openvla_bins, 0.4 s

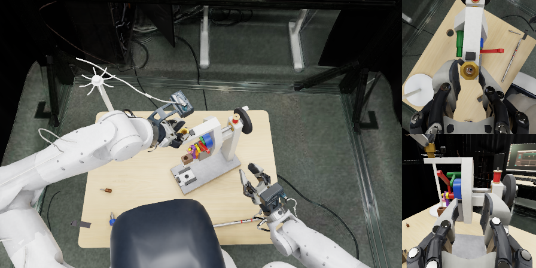R 140 108 972, -54 -84 9, 82 -50 27, 33. L -51 -6 916, 57 -4 82, 56 75 -35, 27. Camera 1255, 2 -44 -90

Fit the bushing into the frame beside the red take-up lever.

128 128 128 128 128 128 67 128 131 133 128 128 128 0
